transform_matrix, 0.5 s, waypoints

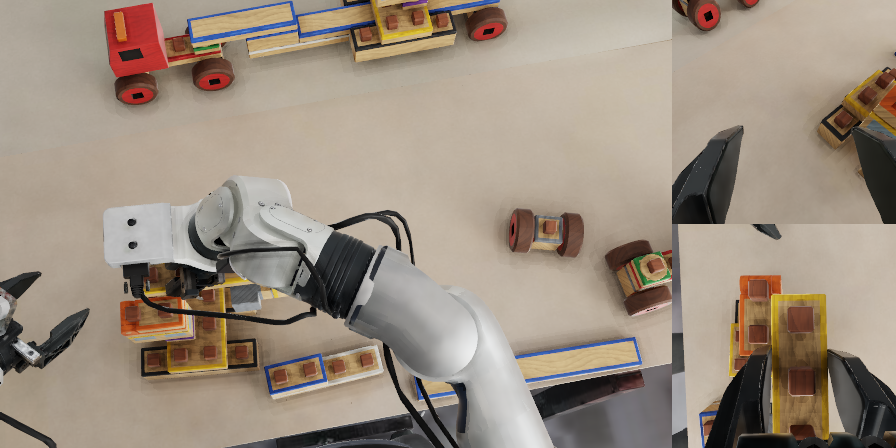R 288 153 165, -4 49 -87, 100 4 -2, 31. L 287 281 120, 65 -56 -51, -65 -76 0, 62. Camera 70 17 929, 31 -3 -95, -10 -100 0
right matrix: -0.024 0.999 -0.037 0.288 0.872 0.038 0.488 0.153 0.489 -0.020 -0.872 0.165; gripper: 0.031
left matrix: 0.385 -0.653 0.653 0.287 -0.332 -0.758 -0.562 0.281 0.861 -0.001 -0.508 0.120; gripper: 0.062

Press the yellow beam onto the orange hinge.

right matrix: -0.019 1.000 -0.014 0.278 0.877 0.023 0.480 0.163 0.480 -0.003 -0.877 0.165; gripper: 0.000
left matrix: 0.385 -0.653 0.653 0.287 -0.333 -0.757 -0.562 0.282 0.861 -0.001 -0.509 0.120
